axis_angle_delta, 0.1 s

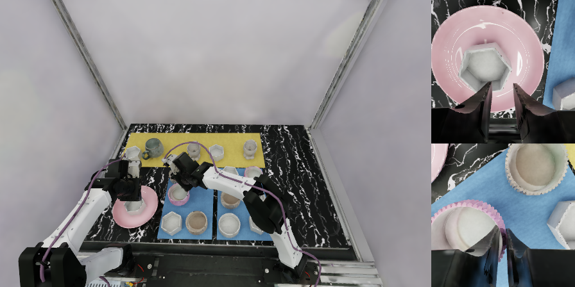R 308 122 93, 35 54 -77, 84 -54 0, 7. L 239 311 106, 45 0 -89, 1 -100 0, 24. Camera -121 -54 885, 65 4 -76, 4 -100 -2

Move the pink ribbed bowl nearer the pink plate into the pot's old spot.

right position: 0.7 -7.6 2.8; rotation: 0.40 -0.28 -0.87 6.5; gripper: 0.0
left gripper: 2.4
